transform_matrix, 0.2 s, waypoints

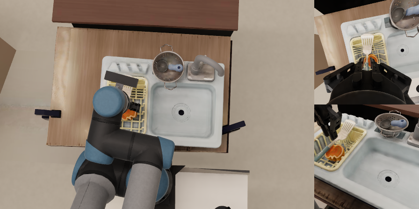R 232 98 117, 14 -3 -99, -21 -98 0, 21. Camera 17 -17 1539, 15 0 -99, 6 -100 1
matrix: 0.969 -0.206 0.139 0.232 -0.204 -0.978 -0.032 0.098 0.143 0.003 -0.990 0.117; gripper: 0.021

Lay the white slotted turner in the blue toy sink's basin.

matrix: 0.968 -0.207 0.139 0.232 -0.205 -0.978 -0.032 0.098 0.143 0.003 -0.990 0.102
